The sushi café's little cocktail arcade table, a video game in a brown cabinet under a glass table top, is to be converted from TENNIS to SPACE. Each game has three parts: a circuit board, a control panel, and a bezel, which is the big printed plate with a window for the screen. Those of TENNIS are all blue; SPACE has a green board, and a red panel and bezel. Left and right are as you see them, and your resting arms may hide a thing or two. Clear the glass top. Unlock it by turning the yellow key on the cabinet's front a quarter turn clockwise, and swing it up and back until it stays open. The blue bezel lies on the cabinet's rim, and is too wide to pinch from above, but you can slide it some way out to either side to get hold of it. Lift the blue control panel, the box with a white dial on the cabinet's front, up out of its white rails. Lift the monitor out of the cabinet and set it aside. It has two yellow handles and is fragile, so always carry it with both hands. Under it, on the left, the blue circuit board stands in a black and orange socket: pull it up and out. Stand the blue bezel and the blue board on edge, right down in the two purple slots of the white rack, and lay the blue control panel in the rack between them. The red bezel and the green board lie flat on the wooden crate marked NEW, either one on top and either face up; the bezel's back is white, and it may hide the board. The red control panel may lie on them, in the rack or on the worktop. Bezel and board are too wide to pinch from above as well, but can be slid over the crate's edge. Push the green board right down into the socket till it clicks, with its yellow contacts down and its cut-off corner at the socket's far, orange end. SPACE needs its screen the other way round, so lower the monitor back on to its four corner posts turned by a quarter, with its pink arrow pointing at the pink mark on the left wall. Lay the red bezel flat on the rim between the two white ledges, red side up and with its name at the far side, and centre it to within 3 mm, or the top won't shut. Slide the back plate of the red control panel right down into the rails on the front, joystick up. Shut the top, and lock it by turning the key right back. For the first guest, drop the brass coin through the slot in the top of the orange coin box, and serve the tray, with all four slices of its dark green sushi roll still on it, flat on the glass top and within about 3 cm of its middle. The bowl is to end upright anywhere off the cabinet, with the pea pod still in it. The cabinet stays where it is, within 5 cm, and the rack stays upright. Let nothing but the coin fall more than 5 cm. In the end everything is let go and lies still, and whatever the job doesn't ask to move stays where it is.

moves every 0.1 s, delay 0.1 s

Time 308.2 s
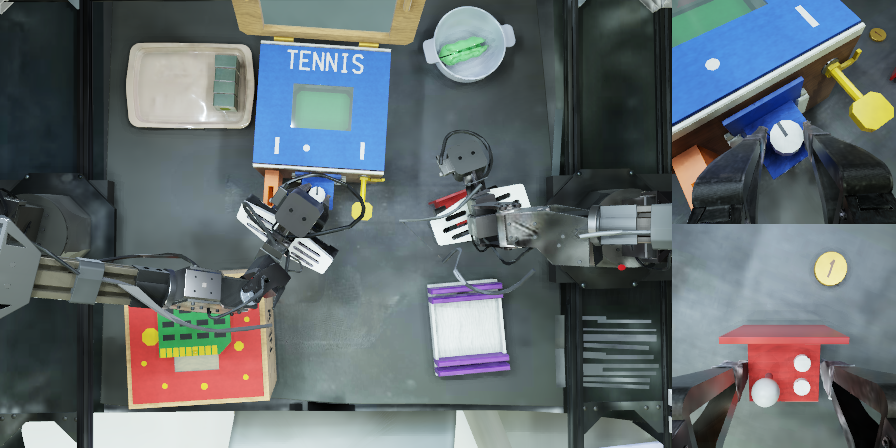C589 R554716262497599515406502466052 L495701269542563566584502445026

R484456499500503502490 L499461497499501498490
R472452498500506502490 L497457488499504498490
R463448497500508502490 L495454480500507498490
R455447496500509501490 L489450466500514497490
R451448495500510501490 L483448456499519497490
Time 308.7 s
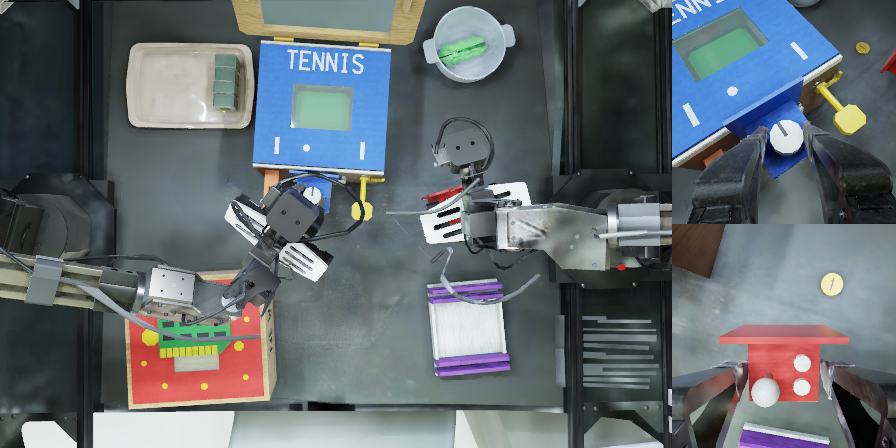C589 R545699262497599515403501474052 L493686266545563564581502441025

R449452495500510501490 L465462462499522498490
R448455495500509501490 L450476471499522499490
R447463497500508501490 L443497486500520500490
R446469498500508501490 L441512496500518500490
R445476500500508502490 L441524502500517501490
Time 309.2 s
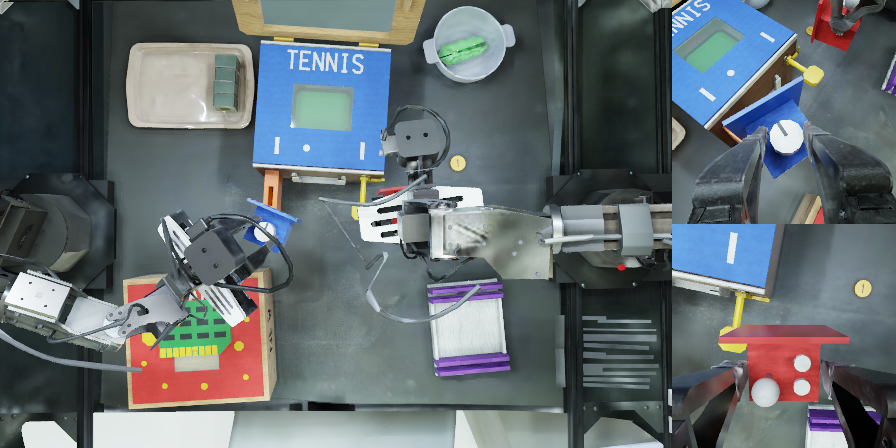C589 R521681261501599516401502490052 L473674254565562545557499418025

R445481502500508502490 L441529503501517501490
R447489507500508503490 L463522502501511501490
R449495513500509503490 L483514499501506501490
R458508518500510502490 L495508498502503501490
R467516521500509502490 L499506497502503501490
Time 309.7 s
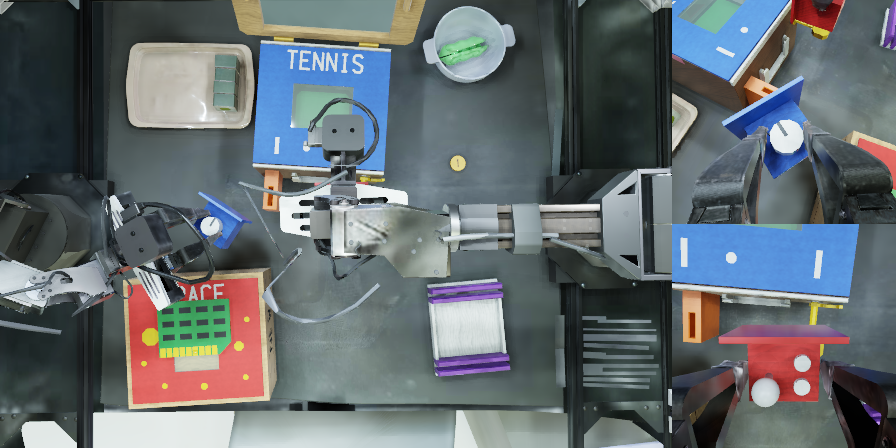C589 R500681263503599516400503501052 L459680256570561536547498412025

R480521516500506503490 L499506497501502502490
R489521510500503503490 L499506498
R494510505500502503490 L499505498
R498501502 L499504498
R500494502 L500502498
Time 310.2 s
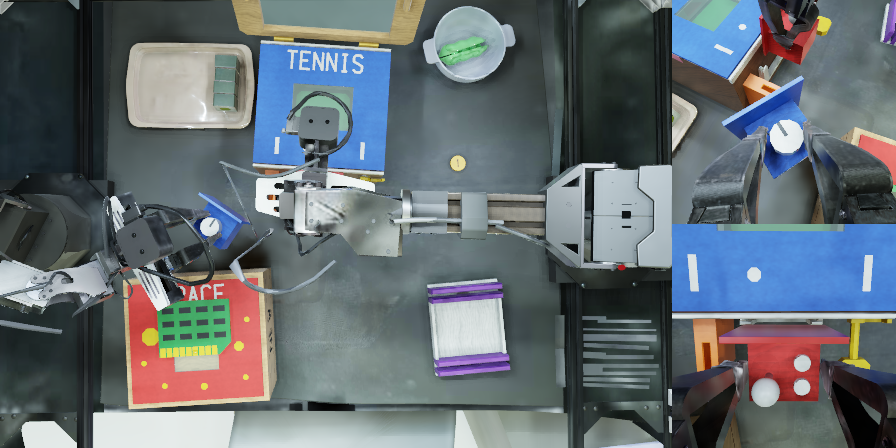C589 R494692267503599516400502508052 L458681256570562535546499411025

R500492503
R499492503
R499492503
R499492502
R499492501
R499493500
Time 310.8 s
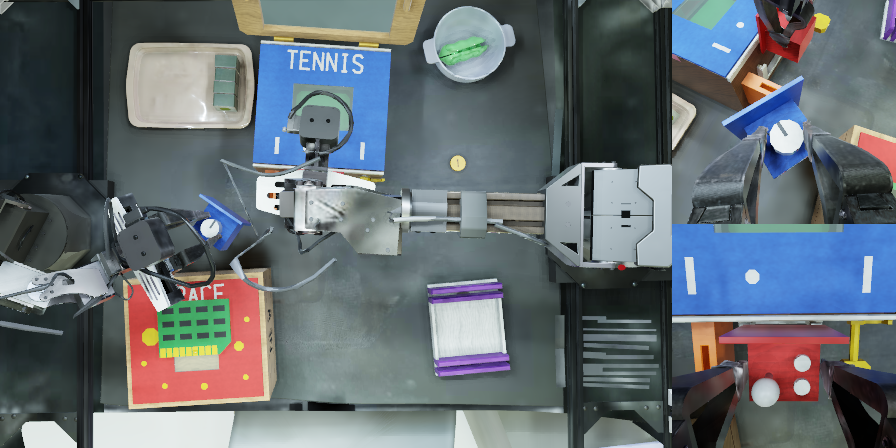C589 R494692268504599516400502508052 L458682255570562535545500411025

R499493500
R499495500
R499497500
R499497500
R499498501
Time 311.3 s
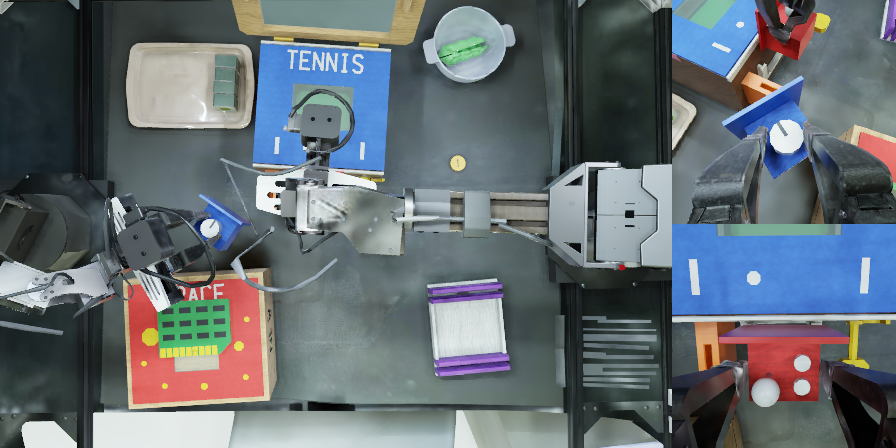C589 R494691268502599516400501508052 L458682255570562535545500411025

hold
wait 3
R500504501
R500509501501499501490
R500511501
R502510501
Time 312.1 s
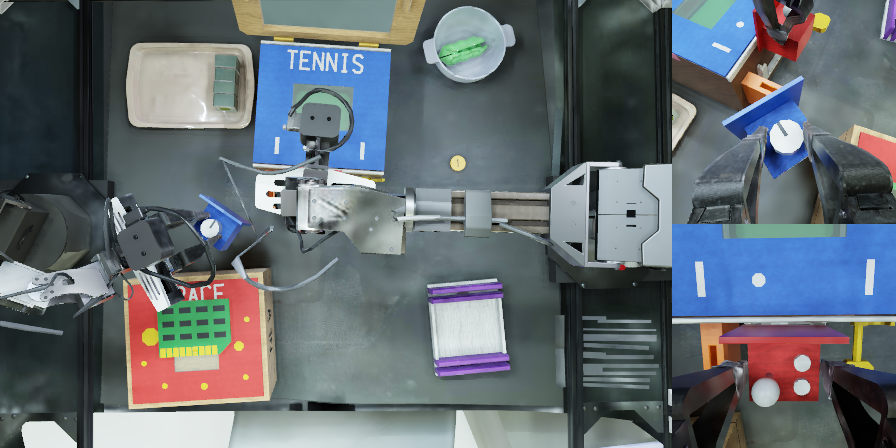C589 R493691268500599516400499508052 L458682255570562535545500411025

R503510500
R503511501501500500490
R503512501
R503512501
R503508500
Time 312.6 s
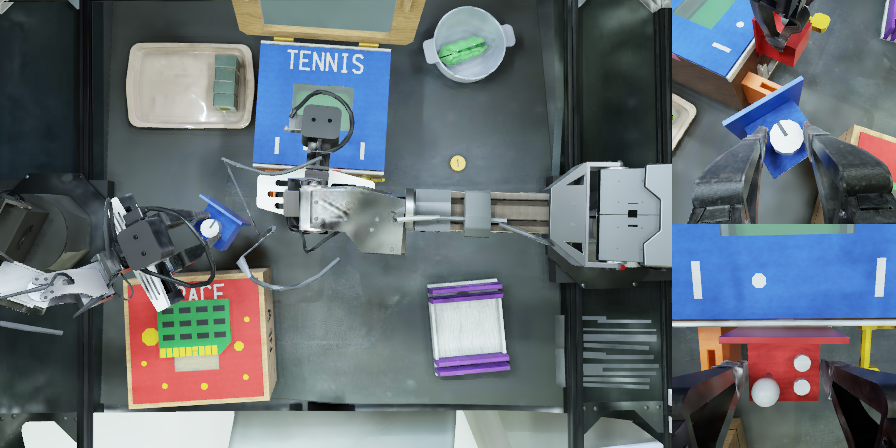C589 R492694269499599517400497508052 L458682255570562535545500411025

R503506501
R503506500
R504505500
R504506501
R503505501
R503504500
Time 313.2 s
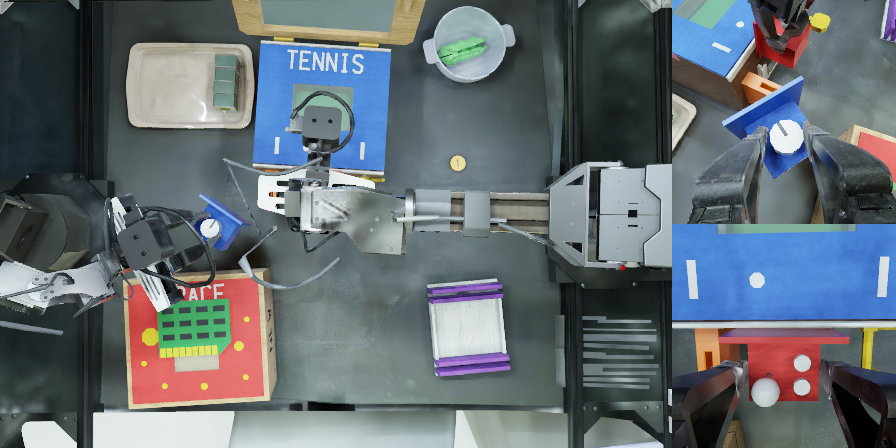C589 R493695269499599517400498508052 L458682255570562535545500411025

R502503500
hold
hold
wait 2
R501503500
R501506500500500499490
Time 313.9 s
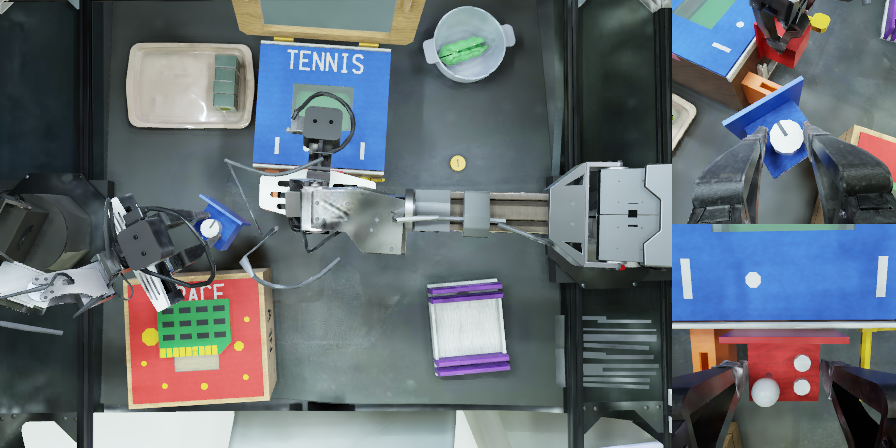C589 R493696269500599517400499508052 L458682255570562535545500411025

R500507500
R500508500500500498490
R501511500
R501512500
R501514500500500497490
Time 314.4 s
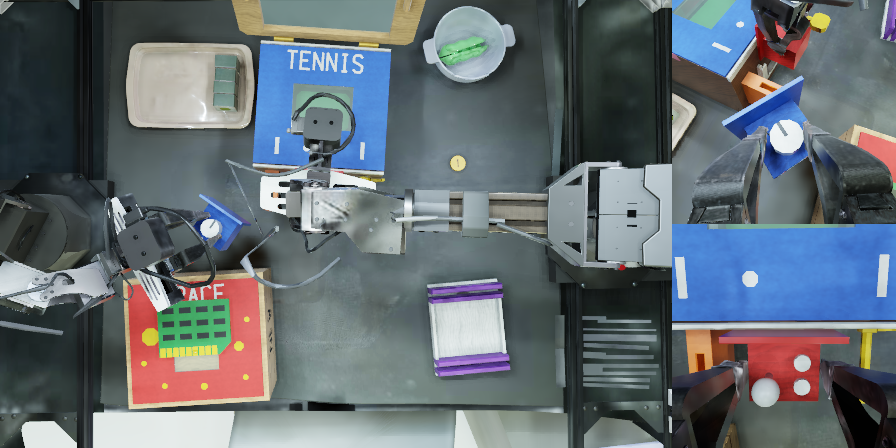C589 R493697269500599517400499508052 L458682255570562535545500411025

R500515500
R500514500
R500513500
R500515500
R500515500
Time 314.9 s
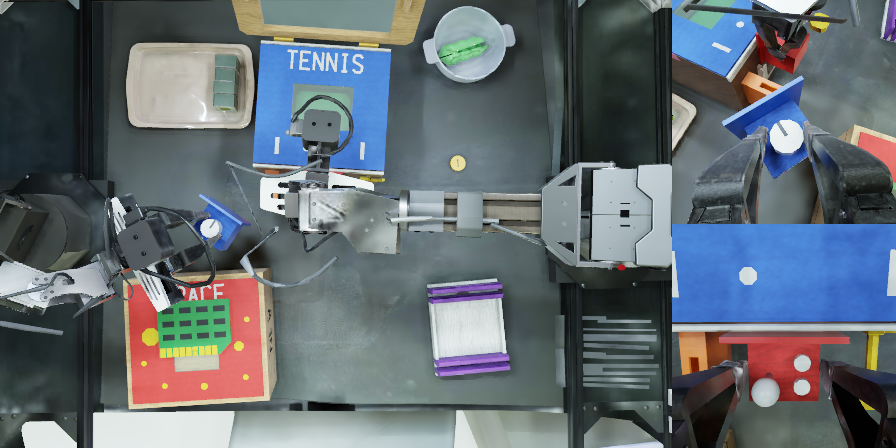C589 R493700269501599517400500508052 L458682255570562535545500411025

R501514500500500499490
R500514500
R500513500
R500512500
R500514500
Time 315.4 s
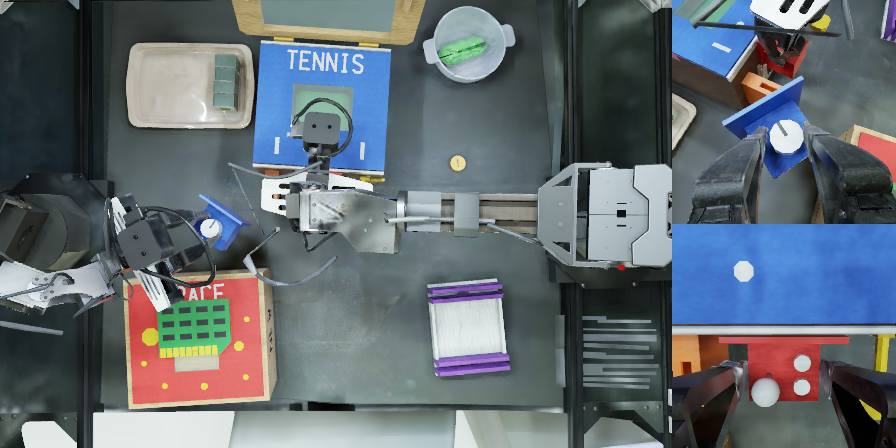C589 R493703269501599517400499508052 L458682255570562535545500411025

R501514500
R500514500
R501515500
R501514500
R501514500
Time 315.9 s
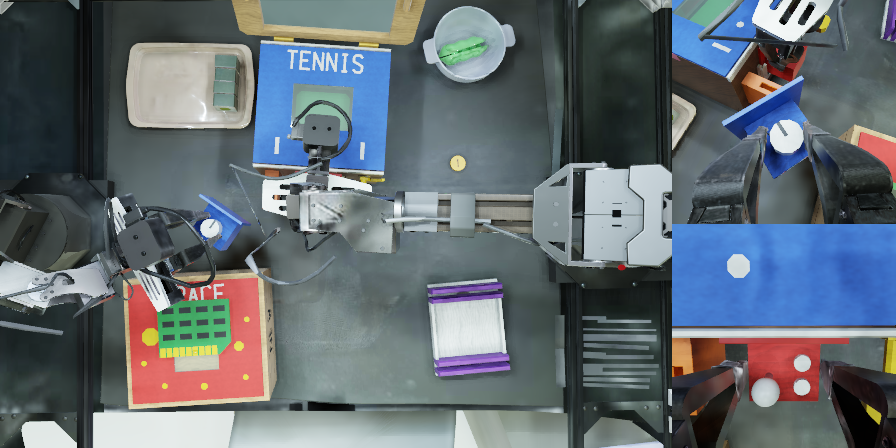C589 R493706269501599517400499508052 L458682255570562535545500411025

R501514500
R501514500
R501513500
R500500500500500500490
R500500500
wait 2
R499501500500500500514 L522492489501506500490
